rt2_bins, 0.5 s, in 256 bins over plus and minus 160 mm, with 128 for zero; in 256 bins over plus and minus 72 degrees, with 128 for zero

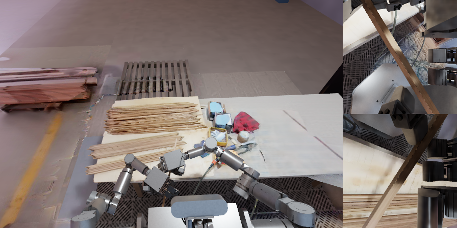R 387 80 174, 2 8 -100, -26 -96 -8, 7, tips -61 -80 125, -60 -96 120, -33 -100 106, -5 -90 65. L 253 95 186, -7 -20 -98, -26 -94 21, 34, tips -57 86 125, -60 125 120, -38 151 127, -11 105 33. Camera -105 78 1239, 67 -3 -74, -5 -100 -1

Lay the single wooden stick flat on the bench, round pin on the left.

0 128 128 128 128 128 128 243 128 128 128 128 128 128 128 128 128 128 128 128 136 184 175 131 128 140 172 128 127 129 127 130 129 127 130 128 128 128 128
